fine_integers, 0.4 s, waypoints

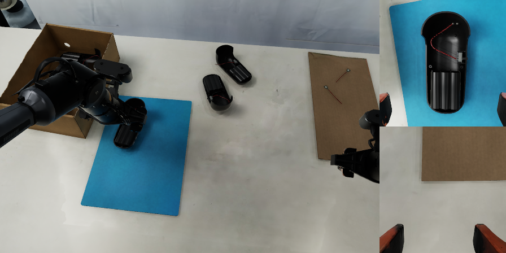R 289 -355 131, 39 -2 -92, -7 -100 -1, 69. L 379 173 106, 31 -5 -95, -19 -98 -1, 99. Camera -3 -25 722, 52 4 -85, 8 -100 0
28877,-35480,13127,30704,-1022,6221,6928,37948,17322,10569,30642,-2986,5007,9871

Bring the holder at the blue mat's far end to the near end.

28857,-35471,13106,30706,-1016,6210,7008,38945,16925,7871,30618,-3137,5031,9424
